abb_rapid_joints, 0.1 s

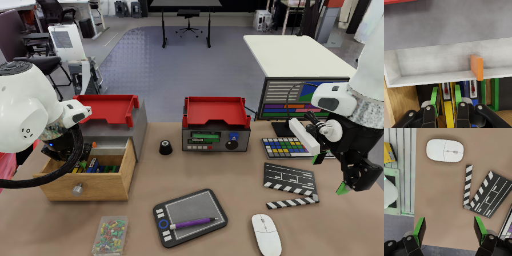R joints -89 71 133 -144 -44 84 -33, 311 -292 202, 0 0 -100, 98 18 0, 80. L joints -7 -14 0 -148 3 145 -8, 470 359 81, 18 1 -98, 0 -100 -1, 27. Camera -9 15 598, 78 -1 -62, -1 -100 0
T_ROB_R: MoveAbsJ [-89.4,70.8,132.8,-144.3,-43.9,83.9,-33.0], vmax, fine, tool0;
T_ROB_R: g_MoveTo 79.6;
T_ROB_L: MoveAbsJ [-6.9,-14.1,0.5,-148.0,3.4,144.8,-8.5], vmax, fine, tool0;
T_ROB_L: g_MoveTo 27.1;

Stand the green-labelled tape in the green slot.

T_ROB_R: g_MoveTo 79.9;
T_ROB_L: MoveAbsJ [-7.1,-18.5,-0.4,-143.3,4.1,134.4,-7.6], vmax, fine, tool0;
